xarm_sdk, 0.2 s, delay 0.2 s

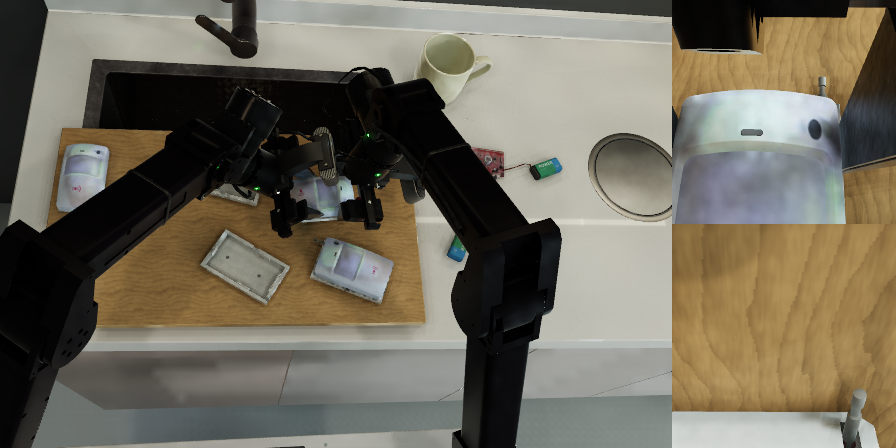R 405 -136 34, -2 26 -97, -100 -10 0, 65. L 402 -94 45, 6 -70 -71, -100 -9 1, 59. Camera -5 -6 862, 40 -14 -91, -5 -99 12
right.set_servo_cartesian([405.1, -136.2, 33.6, -180.0, 15.1, -84.5])
right.set_gripper_position(626)
left.set_servo_cartesian([401.9, -94.0, 45.3, 179.5, -44.5, -84.7])
left.set_gripper_position(574)

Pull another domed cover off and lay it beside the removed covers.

right.set_servo_cartesian([404.2, -133.3, 34.2, -180.0, 15.8, -84.3])
right.set_gripper_position(484)
left.set_servo_cartesian([399.1, -80.0, 75.4, 179.1, -44.1, -84.4])
left.set_gripper_position(423)
